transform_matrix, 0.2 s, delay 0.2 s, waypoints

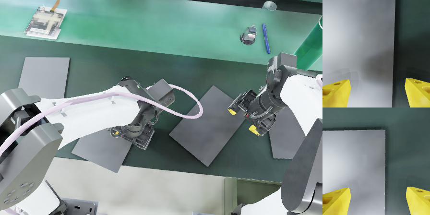R 303 -255 44, 6 12 -99, -58 -80 -13, 60. L 225 70 21, 5 16 -99, -32 -93 -17, 60. Camera 5 -11 709, 42 0 -91, 10 -99 5
right matrix: 0.811 -0.582 0.058 0.303 -0.584 -0.802 0.122 -0.255 -0.025 -0.133 -0.991 0.044; gripper: 0.060
left matrix: 0.947 -0.316 0.053 0.225 -0.321 -0.934 0.158 0.070 0.000 -0.167 -0.986 0.021; gripper: 0.060

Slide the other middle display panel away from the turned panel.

right matrix: 0.806 -0.586 0.082 0.305 -0.591 -0.795 0.136 -0.255 -0.015 -0.158 -0.987 0.051
left matrix: 0.947 -0.319 0.045 0.224 -0.322 -0.934 0.158 0.071 -0.009 -0.164 -0.986 0.017
